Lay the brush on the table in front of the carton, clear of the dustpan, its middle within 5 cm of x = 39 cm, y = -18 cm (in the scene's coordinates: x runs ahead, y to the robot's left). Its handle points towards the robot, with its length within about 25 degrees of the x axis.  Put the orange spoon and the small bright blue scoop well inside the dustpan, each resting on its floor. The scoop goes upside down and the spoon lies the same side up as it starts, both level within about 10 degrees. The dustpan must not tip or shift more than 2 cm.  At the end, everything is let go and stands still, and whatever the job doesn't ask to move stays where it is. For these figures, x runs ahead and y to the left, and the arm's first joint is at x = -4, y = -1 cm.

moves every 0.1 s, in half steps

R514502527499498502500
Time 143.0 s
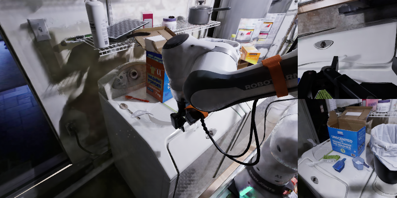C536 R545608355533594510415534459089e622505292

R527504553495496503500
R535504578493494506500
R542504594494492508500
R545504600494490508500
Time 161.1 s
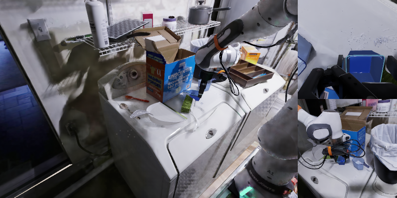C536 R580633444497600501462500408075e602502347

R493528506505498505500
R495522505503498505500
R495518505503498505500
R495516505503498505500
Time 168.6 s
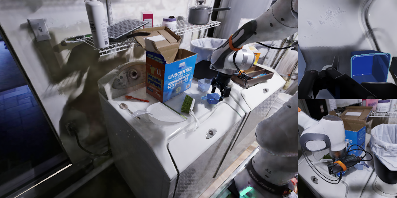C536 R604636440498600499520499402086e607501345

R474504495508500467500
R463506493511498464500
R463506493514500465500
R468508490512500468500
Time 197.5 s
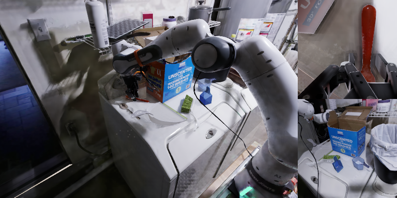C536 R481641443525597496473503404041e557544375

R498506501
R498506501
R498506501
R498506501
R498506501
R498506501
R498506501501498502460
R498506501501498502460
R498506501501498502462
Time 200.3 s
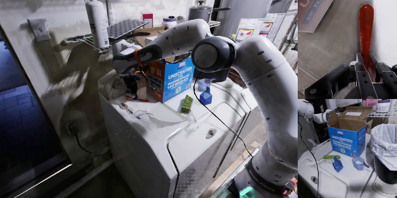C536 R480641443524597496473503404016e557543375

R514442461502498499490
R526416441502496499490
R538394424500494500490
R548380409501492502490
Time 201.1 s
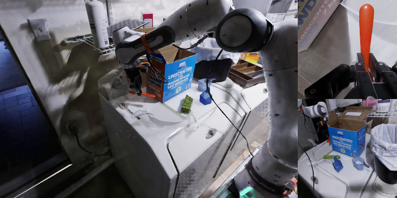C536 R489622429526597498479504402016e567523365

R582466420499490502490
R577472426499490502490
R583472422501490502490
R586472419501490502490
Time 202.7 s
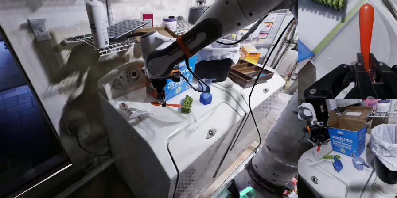C536 R521622405526597500491503400016e589502340

R520504480
R518502481
R518502481
R516498483
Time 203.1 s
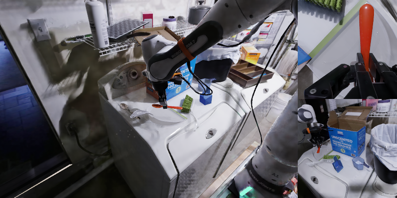C536 R522625404526597500491502400016e589502340

R514494484
R513488486
R509486487
R509484487
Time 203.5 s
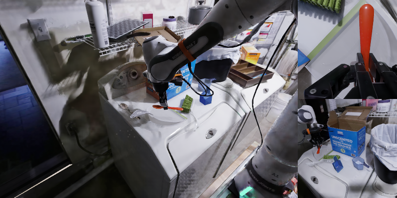C536 R523626403526597500491502400016e590502340

R509484487
R507486488
R506490490
R502494493
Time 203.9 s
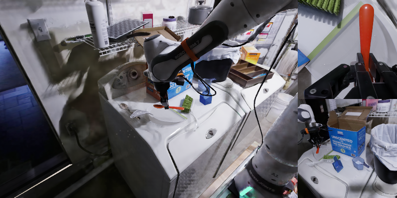C536 R524624402525597501492504400016e591501337

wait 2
R497504503
R497504503
R497504503
R496504501
R496504501
R496504501
R496504501
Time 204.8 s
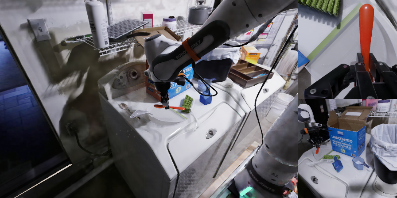C536 R524623402525597501492504400016e592501336

R497502503
R497500503
R497498503
R497498503
R497498503
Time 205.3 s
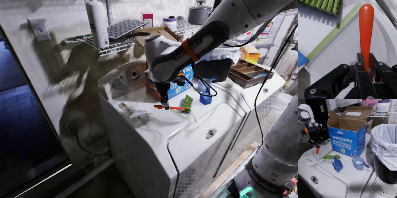C536 R524624402525597501492503400016e592501336

hold
hold
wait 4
R501520498498502501490
R501544496
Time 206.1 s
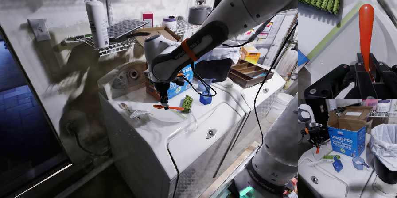C536 R524625402525597501492503400016e591501338

R500560494498504501490
R500566494
R503558495
R506548498
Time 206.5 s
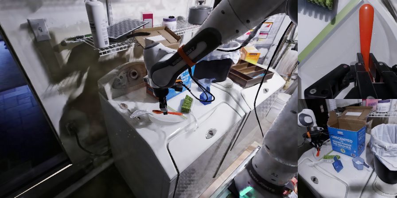C536 R523633400524597497491499400016e588503342

R507538502504504501490
R507532504506504500490
R509528504506504498490
R509520504508504498490
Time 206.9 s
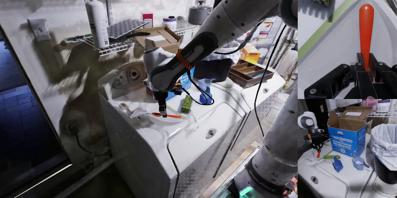C536 R522637400523597496491498400016e587504344

R509518504508502498490
R510518506508502498490
R509518504508502498490
R509520504508502498490
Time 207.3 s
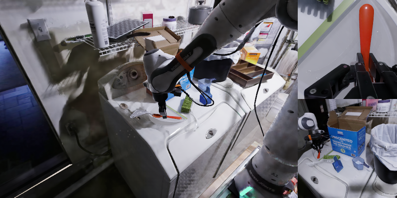C536 R522638400524597496491498400016e586504345

R509516504508502500490
R509512504508502500490
R511508503508502500490
R511506503508502498490
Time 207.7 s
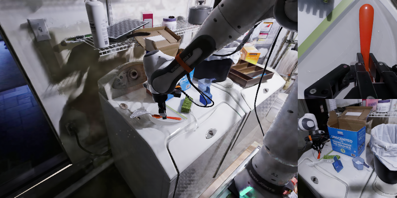C536 R522640400524597497491499400016e586505346

R511506503508502498490
R511506501
R508506500
R508506498
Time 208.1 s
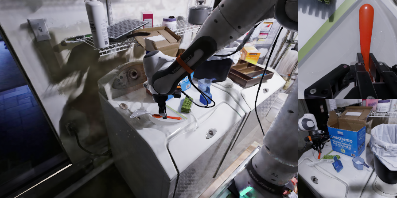C536 R522640401524597499490501401016e586504346

R508504498
R507504496
R507504496
R507504496500500500514
R507504496500500500511
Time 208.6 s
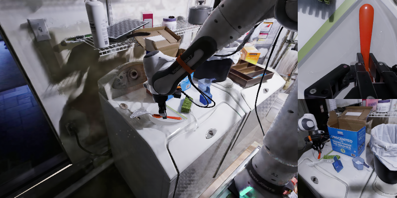C536 R522640401524597499490502401020e586504346

R507504496500500500511
R509504495
R507504494
R507504494
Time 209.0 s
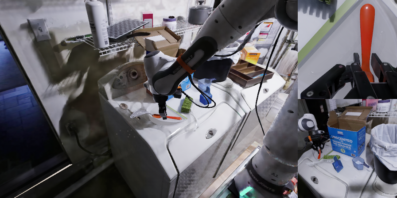C536 R523640401523597500490502401027e586504346

R507504494
R507504494
R507504494
R507504494
R507504494
R509464495
R512426497499498496500
R521392501500494492510
R530366502499492490510
R546372509500484484526
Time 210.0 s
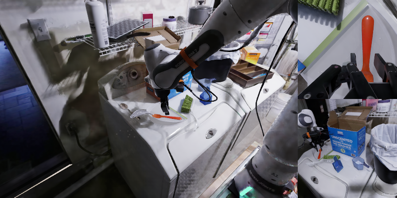C536 R526630403527596503492505400038e590502340

R559392513499478480519
R564418514496476478517
R575436526497474474527
R585444531499472471519
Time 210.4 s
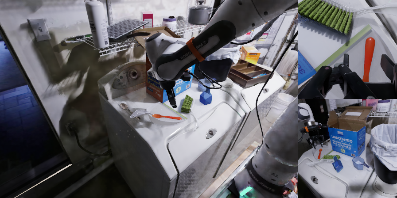C536 R535619405536593507502507400063e594500334

R585450533499472471517
R588454537501472471519
R593456537500470469511
R586460535501472471509
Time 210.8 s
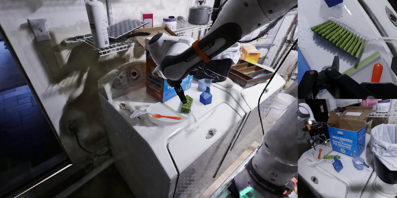C536 R546616412547587515517508402087e595499332

R586468537501472471500
R587472541500472469500
R583476540501474471500
R584480544501474471500
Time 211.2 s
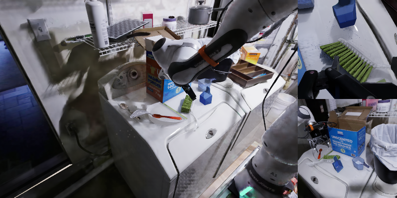C536 R558615418556579524530507405087e596499332

R582480544501474471500
R576482544501476473500
R554482531499482482500
R545484527498484484500
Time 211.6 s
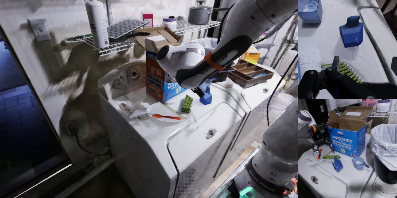C536 R568615423563572531540504409087e597499332

R536484528498486486500
R534484528499486488500
R532486527499488490500
R527486524498488492500
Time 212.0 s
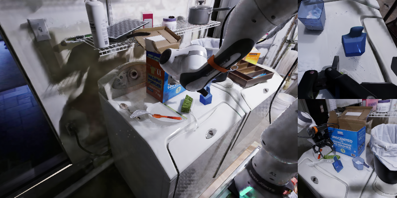C536 R573615426565567535545502411087e597499332

R524486521498490492500
R522486519498490492500
R520484520498492494500
R520484520498492494500
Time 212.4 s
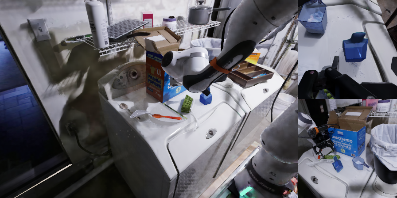C536 R575615428566565537548501413087e597499333

R515484519498492494500
R512484515499494496500
R507484513
R505484511
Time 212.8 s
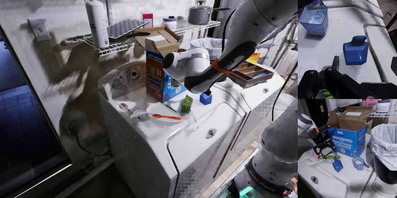C536 R577615429566564539550500414087e598499333

R505484509
R505484509
R503484510
R502488508
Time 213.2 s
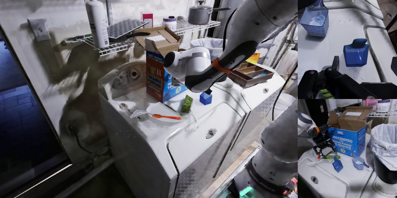C536 R578614429566564539551500414087e598499332

R499492504
R497496503
hold
R496502501
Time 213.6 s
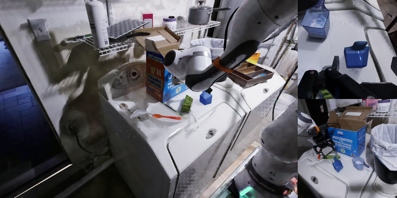C536 R577613430566564540552500414087e598499331

R496502501
R496502501
hold
hold
R498504499
R498504499
R498504499
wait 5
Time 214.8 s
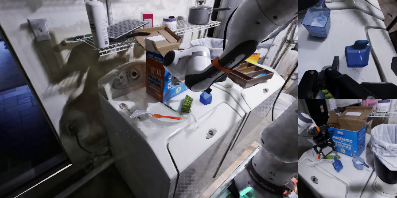C536 R577614430566564539552499414087e598499333

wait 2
R514520505503500495500
R523540510506500490500
R534556518509498485500
R538564519512498484500
R533554516511498487500
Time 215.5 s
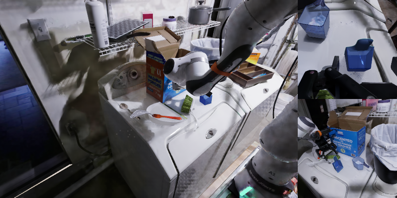C536 R581620432569560541552498415087e595500338

R528544511510498489500
R523532510508498492500
R522524511509498494500
R519518509509498495500
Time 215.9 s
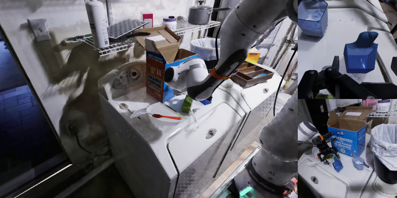C536 R583626433571557542553497415087e593502344

R517514510507498496500
R517514510507498496500
R517514510506498498500
R517516510506500498500
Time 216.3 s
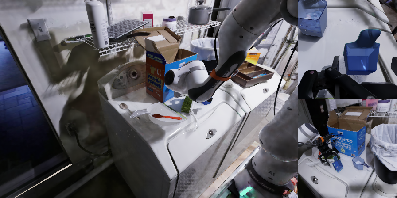C536 R584629434571556543553497415087e593503346

R515516510506500498500
R511512510506498500500
R506508509506498500500
R505504509506498500500
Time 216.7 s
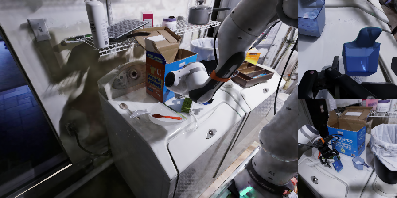C536 R586630434572555543553497415087e592503348

R504502507506498500500
R504500507506498500500
R504500507
R503502505
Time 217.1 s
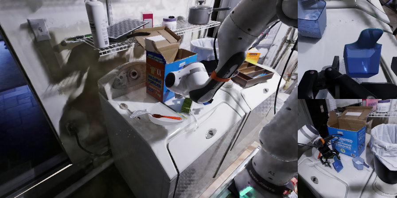C536 R586630435572554544553498415087e592503348

hold
hold
hold
R497500497
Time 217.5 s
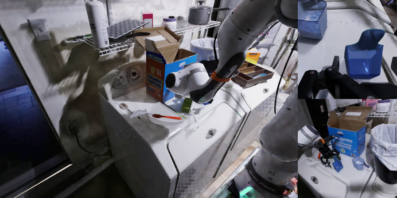C536 R586631436572554544553499415087e592504348

R499500496
hold
hold
hold
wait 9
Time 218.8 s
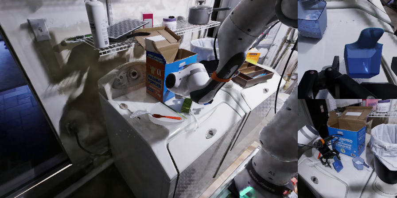C536 R586631435571554545553499415087e592504348

hold
hold
hold
hold
R500500500498500501460
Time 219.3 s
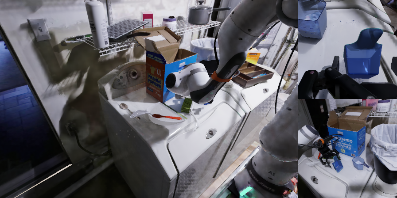C536 R586631435571554545553500415085e592503348

R500500500498500501460
R500500500498500501460
R500500500498500501460
R500500500498500501460
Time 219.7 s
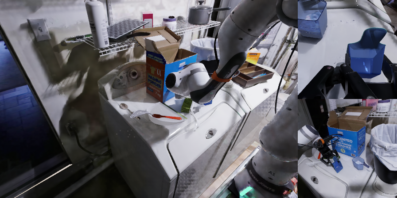C536 R586631435571554545553500415053e592503348

R502500499498500501460
R502500499498500501460
R502500499498500501460
hold
hold
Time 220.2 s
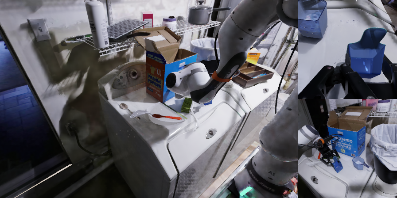C536 R586630435571554545554500416053e592503348

hold
hold
hold
hold
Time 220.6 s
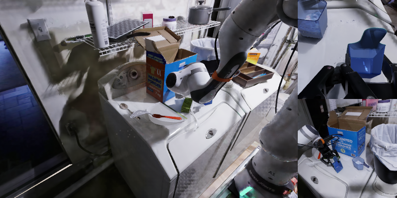C536 R586630435571555545554499416053e593503347

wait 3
R497474497500504506490
R495446497499506513490
R493422496499508521490
R493406496500508525490
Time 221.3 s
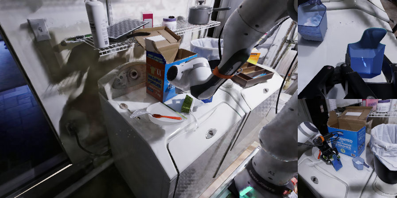C536 R585625435569560542551502414053e595501342

R489416489499510529490
R482432480500512533490
R472458472498514538490
R464476466497516542490
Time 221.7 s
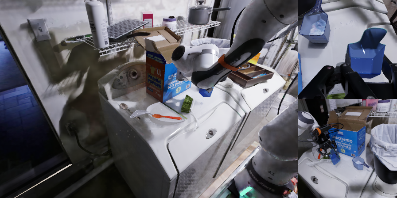C536 R582615434561570538545509411053e600498330

R459488463498518546490
R455492462498520546490
R453494463496520547490
R450494461496518547490
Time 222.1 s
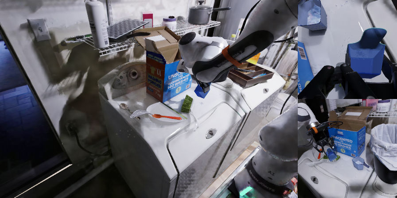C536 R574612429543585531531519407053e605498322

R450494460496518547490
R449496458496518547490
R449498458496518547490
R447498458496518547490
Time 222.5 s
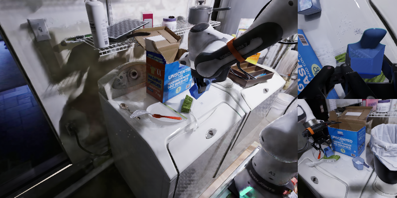C536 R566610425523594527516524404053e609498316

R446504459496518547490
R444508461494518547490
R440514462494518547490
R437518465494518547490
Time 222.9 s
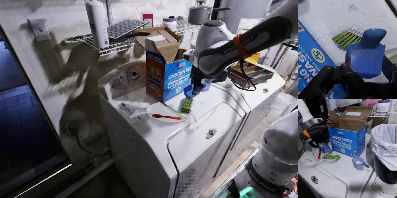C536 R559609421504597525503525403053e613498312

R432524469494518547490
R430530469492518548490
R426536472492518548490
R425540474491516546490
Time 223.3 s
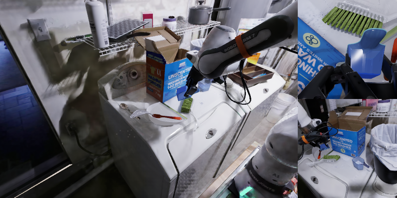C536 R548611418477594525484522404053e618499314

R423544477491516546490
R420548480491516544490
R421550482493516543490
R421552484492516541490
